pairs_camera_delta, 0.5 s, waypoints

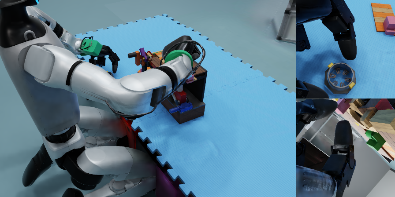R 112 -75 838, 58 40 71, -35 -66 66, 14, tips 7 75 124, 4 99 117, -42 46 51. L -162 -103 1145, 27 96 8, -89 28 -36, 51, tips -8 -58 130, -9 -117 125, -46 -48 60. Camera 655, 0 -79 -62

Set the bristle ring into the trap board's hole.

R: rotation rx=-0.1 ry=+0.0 rz=-0.1 grip=+6 thumb thumb_x=+0 thumb_y=+0 thumb_z=+0 index index_x=+0 index_y=+0 index_z=+0 middle middle_x=+0 middle_y=+0 middle_z=+0 | L: position x=+2 y=+7 z=+1 rotation rx=+0.6 ry=-0.1 rz=+0.0 grip=-51 thumb thumb_x=+2 thumb_y=-12 thumb_z=-2 index index_x=+2 index_y=+8 index_z=-1
